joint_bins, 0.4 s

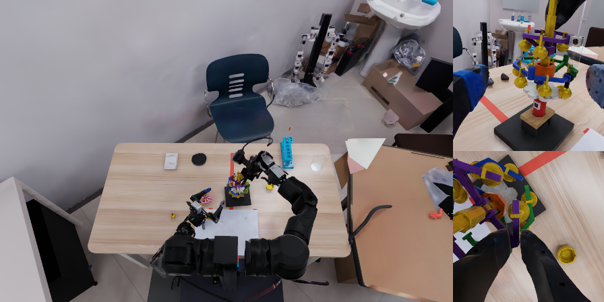R joints 67 23 -69 64 65 23 -68, 391 -48 197, 17 30 -94, 86 -51 -1, 5. L joints -4 -26 34 56 -15 -24 -60, 303 77 172, 72 -65 24, -68 -72 9, 80. Camera -139 9 1249, 53 2 -85, 1 -100 -2

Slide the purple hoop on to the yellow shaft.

128 128 128 128 128 128 128 0 128 128 128 128 128 128 128 225
